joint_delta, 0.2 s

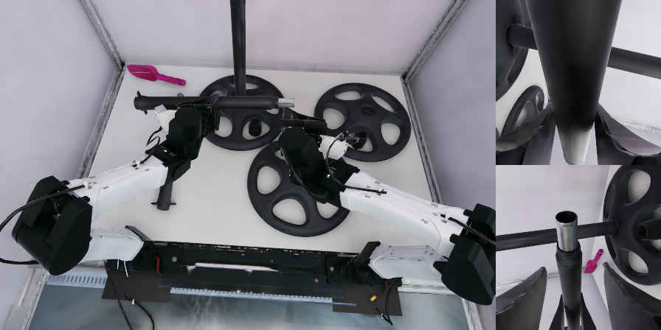R joints 52 75 50 -3 53 107, 327 -74 242, 96 -7 -27, -28 -8 -96, 57. L joints -31 78 41 21 -28 -102, 392 129 220, 97 -3 -23, 24 7 97, 37. Camera -107 9 825, 46 2 -89, 6 -100 0

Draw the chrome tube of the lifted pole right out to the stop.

R456532511553445462501 L500500500500500500463
